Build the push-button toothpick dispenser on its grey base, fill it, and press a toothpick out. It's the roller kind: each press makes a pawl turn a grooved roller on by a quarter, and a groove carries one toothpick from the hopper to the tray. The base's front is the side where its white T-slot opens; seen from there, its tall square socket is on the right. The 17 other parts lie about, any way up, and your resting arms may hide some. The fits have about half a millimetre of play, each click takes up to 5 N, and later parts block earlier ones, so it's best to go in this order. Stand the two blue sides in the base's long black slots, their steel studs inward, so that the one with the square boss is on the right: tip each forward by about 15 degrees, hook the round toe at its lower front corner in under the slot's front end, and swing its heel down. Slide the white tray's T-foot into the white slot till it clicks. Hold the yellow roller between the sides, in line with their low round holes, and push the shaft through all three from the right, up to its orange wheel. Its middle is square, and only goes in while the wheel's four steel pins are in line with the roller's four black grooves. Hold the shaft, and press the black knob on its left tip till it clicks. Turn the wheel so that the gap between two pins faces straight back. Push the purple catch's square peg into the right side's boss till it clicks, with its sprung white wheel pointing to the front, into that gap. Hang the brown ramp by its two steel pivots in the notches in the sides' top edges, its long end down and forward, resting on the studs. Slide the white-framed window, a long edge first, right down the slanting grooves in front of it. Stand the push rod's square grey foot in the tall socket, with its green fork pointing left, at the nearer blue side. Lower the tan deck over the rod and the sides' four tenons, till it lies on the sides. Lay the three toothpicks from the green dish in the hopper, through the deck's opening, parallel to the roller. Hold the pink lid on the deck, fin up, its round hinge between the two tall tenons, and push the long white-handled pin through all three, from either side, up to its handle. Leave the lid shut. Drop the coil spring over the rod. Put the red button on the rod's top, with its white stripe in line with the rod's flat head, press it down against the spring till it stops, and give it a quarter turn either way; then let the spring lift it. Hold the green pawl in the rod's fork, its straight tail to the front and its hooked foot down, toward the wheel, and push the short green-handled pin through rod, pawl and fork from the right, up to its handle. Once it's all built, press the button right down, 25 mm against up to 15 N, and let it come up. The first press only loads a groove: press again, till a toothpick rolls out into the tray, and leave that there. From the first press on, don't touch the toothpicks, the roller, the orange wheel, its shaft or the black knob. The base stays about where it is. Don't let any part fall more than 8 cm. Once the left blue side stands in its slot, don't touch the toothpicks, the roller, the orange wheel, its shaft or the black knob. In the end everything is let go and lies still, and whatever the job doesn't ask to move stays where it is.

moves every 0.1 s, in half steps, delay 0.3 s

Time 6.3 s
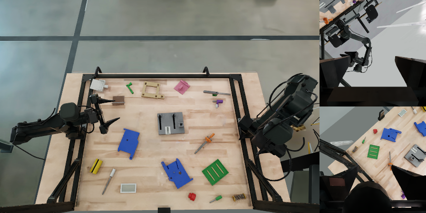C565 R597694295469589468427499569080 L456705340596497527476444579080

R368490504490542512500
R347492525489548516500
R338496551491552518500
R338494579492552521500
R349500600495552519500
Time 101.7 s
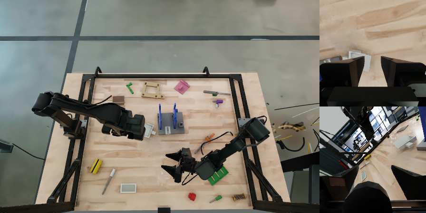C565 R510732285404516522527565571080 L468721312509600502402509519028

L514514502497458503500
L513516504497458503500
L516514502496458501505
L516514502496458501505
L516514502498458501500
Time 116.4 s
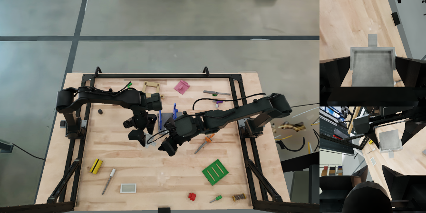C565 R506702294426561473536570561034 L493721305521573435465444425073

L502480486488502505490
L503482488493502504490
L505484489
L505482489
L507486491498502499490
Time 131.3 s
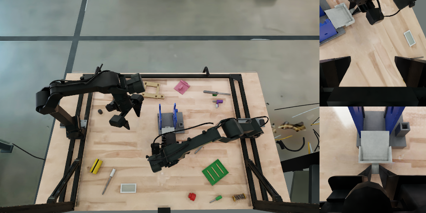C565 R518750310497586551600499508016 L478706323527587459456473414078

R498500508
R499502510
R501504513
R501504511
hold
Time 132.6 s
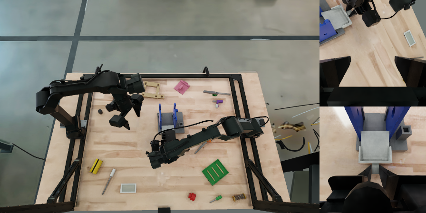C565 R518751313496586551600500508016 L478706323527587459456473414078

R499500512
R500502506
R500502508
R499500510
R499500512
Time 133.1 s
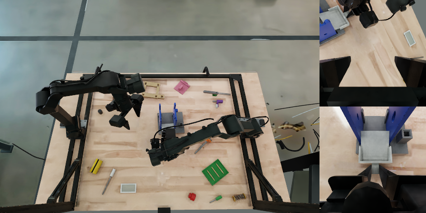C565 R517751316496586551600500508016 L478706323527587459456473414078

R500500515
R499500512
R499502512
R499502512
R501500513
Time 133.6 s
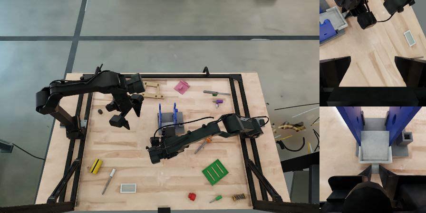C565 R517751318496586551600500508016 L478706323527587459456473414078

R501502513
R499502510
R498500506
R501502504
hold
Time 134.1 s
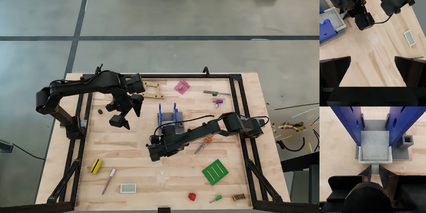C565 R517751319496586550600500508016 L478706323527587459456473414078

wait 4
R499502502502500499514
R499500502502500501510
R499500502502500501508
R501500496
hold
hold
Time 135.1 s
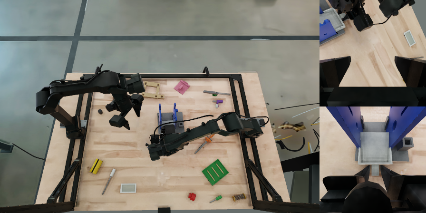C565 R517751321497585552600499508025 L478706323527587459456473414078

R502488492
R503478488
R501472484
R500474485
R501482488
R502492492
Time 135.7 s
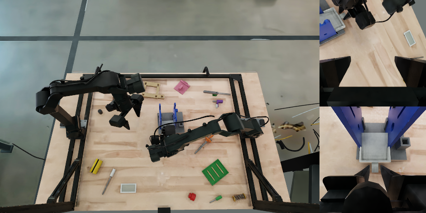C565 R517749319496585552600500508025 L478706323527587459456473414078

hold
hold
hold
R501500498498502501500
R505498497495504505500
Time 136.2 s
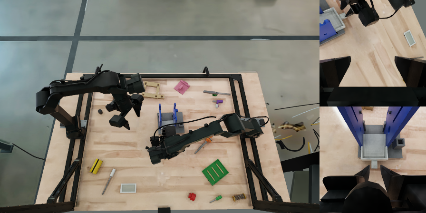C565 R518746317496585552600499508025 L478706323527587459456473414078

R512496495491508508500
R519492491488512513500
R526490489485514516500
R533490487482516520500
R539492488477520521500
R546492486475522522500
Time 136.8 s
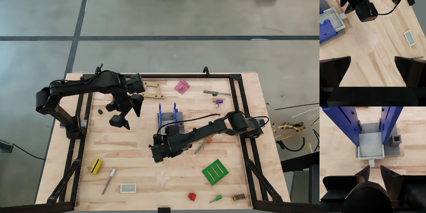C565 R520744316493588547600507501025 L478706323527587459456473414078

R552494486473522523500
R556498485471524523500
R561502484469524522500
R563504485467524522500
R566508488467522520500
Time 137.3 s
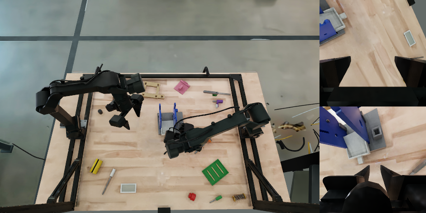C565 R530742314484593533596522483025 L478706323527587459456473414078

R564512487468520518500
R565518490466520515500
R559518490468518516500
R557520491471518513500
R550520491474514511500
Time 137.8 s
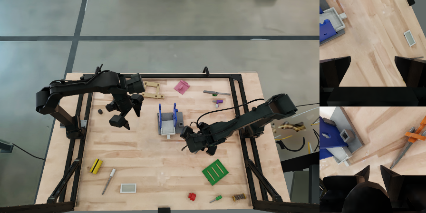C565 R545742310472595512585531457025 L478706323527587459456473414078

R544520492477512508500
R535516493481508507500
R524512495486506504500
R516506496491504502500
R504502499
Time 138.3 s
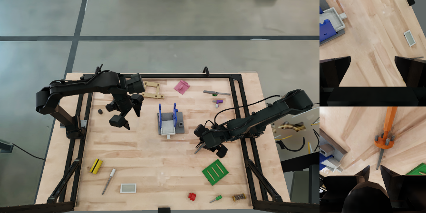C565 R559747308461592495574527438025 L478706323527587459456473414078

hold
hold
hold
hold
hold
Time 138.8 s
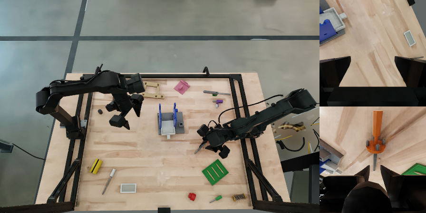C565 R562748308459591490571525434025 L478706323527587459456473414078

R498504499
R496508499
R494512498
R494510498
R494510498
R496510499
R496508499
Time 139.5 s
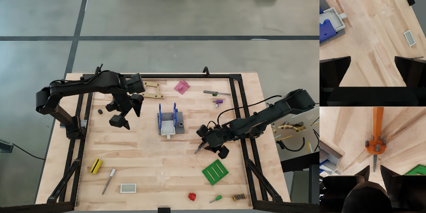C565 R562749308459591490571525434025 L478706323527587459456473414078

R496508499
R496510499
R496510501
R496508499
R496508499
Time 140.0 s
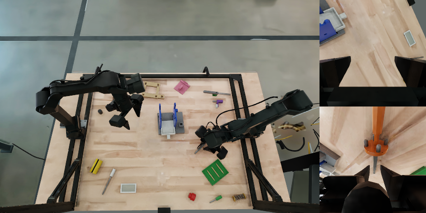C565 R561752307459591490571525434025 L478706323527587459456473414078

R494508498
R496508499
R498504499
hold
R502502501500500500475
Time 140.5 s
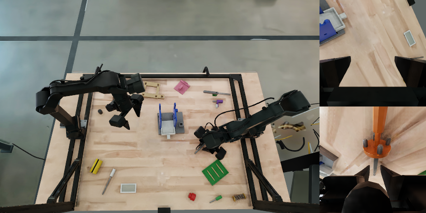C565 R559754307459591490571525434025 L478706323527587459456473414078

R500502500500500500475
R500502500500500500487
R500500500500500500492
R500500500500500500492
R500500500500500500492
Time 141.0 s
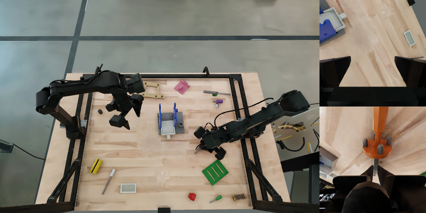C565 R559754307459591490571525434008 L478706323527587459456473414078

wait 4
R500488500
R502476501
R500476500
R498476499
R496472499
R498474499
R498484499
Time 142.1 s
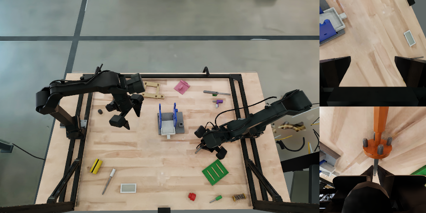C565 R560751307460591491571524434008 L478706323527587459456473414078

R498494499
hold
hold
hold
R493498494498500499492
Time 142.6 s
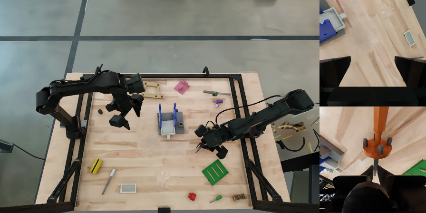C565 R559747307460591491571524434008 L478706323527587459456473414078

R478500481494496492492
R459506468486494484492
R445512459481492480492
R441516458479492479492
R448518464482492482492
R467516478487496486492
R486508492493498494492
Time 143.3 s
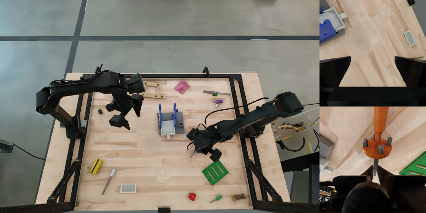C565 R551749300470593480575510435008 L478706323527587459456473414078

hold
hold
hold
hold
hold
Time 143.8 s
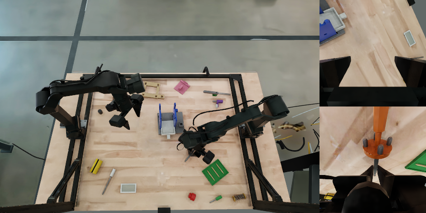C565 R545752297478593472577499436008 L478706323527587459456473414078

hold
hold
R500506500494502492492
R500510500488502484492
R501512498489502487492
R498514499495500495492
R498510499
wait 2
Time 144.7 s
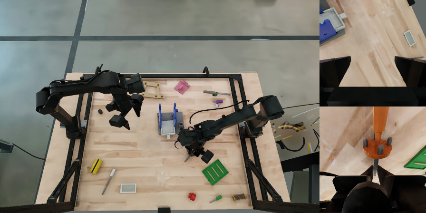C565 R545754296485593466576489436008 L478706323527587459456473414078

R500500500500500500514
R500500500500500500514
R502500501501500498512
hold
hold
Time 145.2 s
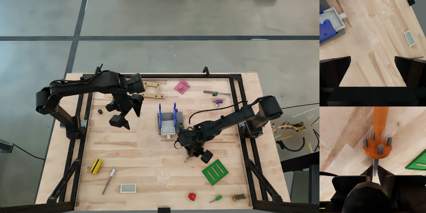C565 R545755296485593466576489436014 L478706323527587459456473414078

hold
hold
R503490505
R504478509
R505472510
R505472510
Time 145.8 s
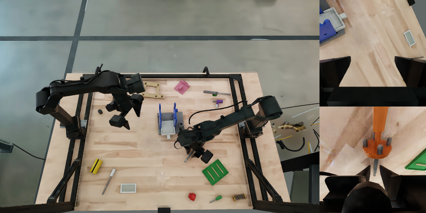C565 R545754297485593466576489436021 L478706323527587459456473414078

R506476508
R503486503
R502496501
hold
hold
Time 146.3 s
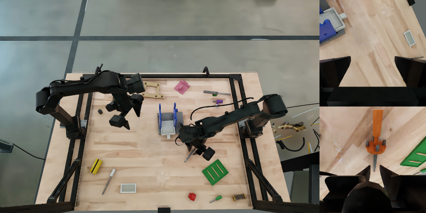C565 R546749299486593466576489436021 L478706323527587459456473414078

R505488505501490504500
R506476508504482509500
R507474510503476511500
R509480511504472514500
R509480513506468514500
R511484512508464517500
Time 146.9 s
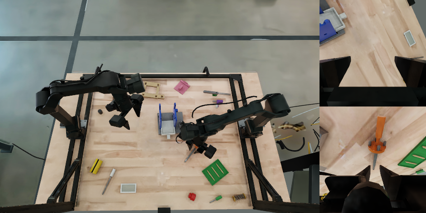C565 R547746300485593466581492442021 L478706323527587459456473414078

R512486510506462516500
R510488509506464516500
R510490509508464517500
R509490511508464517500
R511492512508464517500
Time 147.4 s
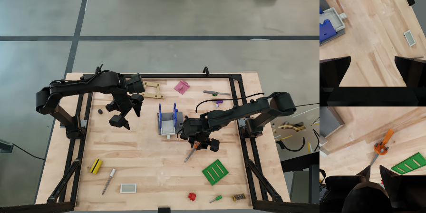C565 R549741302482592464595506468021 L478706323527587459456473414078

R510492509508464517500
R510494509508464517500
R510494509508466517500
R509494511508466517500
R510496509508466517500
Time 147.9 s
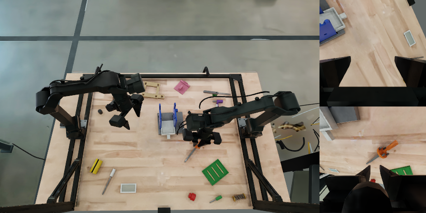C565 R551738305480591463598521500021 L478706323527587459456473414078

R510496509510464517500
R510496509509464519500
R510496509509464519500
R507498510510466517500
R507498510510466517500
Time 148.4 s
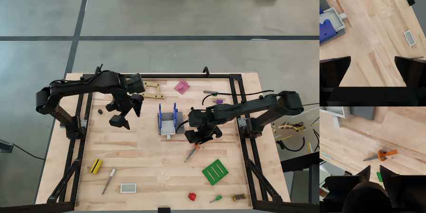C565 R554737307478590462589535530021 L478706323527587459456473414078

R510500509508466517500
R510500507509466519500
R510498507509466519505
R510500509511466520505
R508498509511466520500
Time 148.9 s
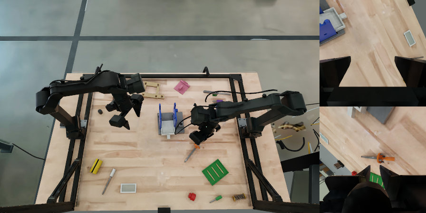C565 R556736309475588460569545557021 L478706323527587459456473414078

R508500509511468520500
R508502509509468519500
R508502509509466519500
R508502509511466520500
R508502509513468520500
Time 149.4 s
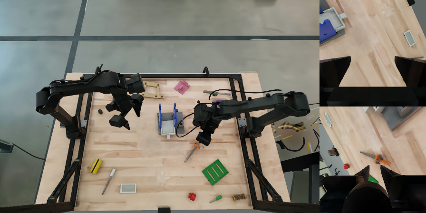C565 R558736311472587459541549577026 L478706323527587459456473414078

R508506509513468518500
R507504506511466520500
R509504507511466520500
R509504507513468520500
R508506509513468520500
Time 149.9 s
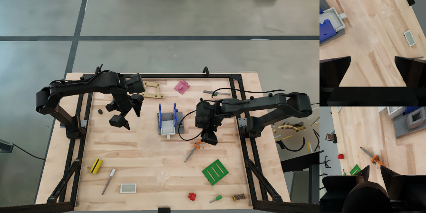C565 R560737313469585458508546588026 L478706323527587459456473414078

R508508509513468520500
R506508508513468520500
R507508506513470520500
R507510506513470520500
R507508506515468521500
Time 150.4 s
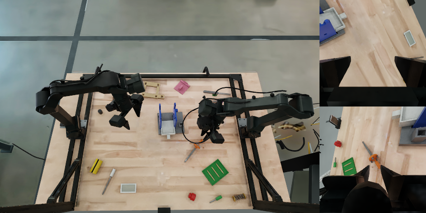C565 R562738315466583457475536590026 L478706323527587459456473414078

R505510505513470518500
R505510504512474516500
R503508503509480513500
R503508503507482510500
R501508502507484512500
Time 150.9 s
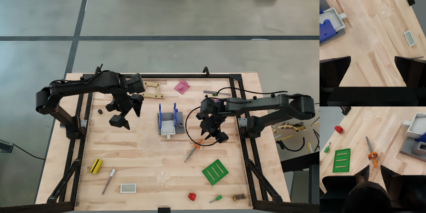C565 R564741317463582456446520582026 L478706323527587459456473414078

R503510503509482513500
R502508501508486509500
R501508498505488505500
R501510498503490505500
R500510500505490505500
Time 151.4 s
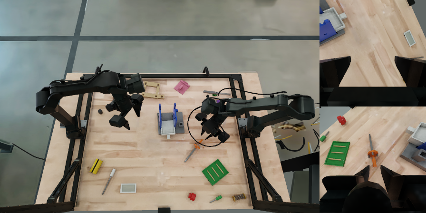C565 R564743318461581455433508573026 L478706323527587459456473414078

R501510498505490505500
R501510498505490505500
R499512498505490505500
R499508498503492503500
R500504500
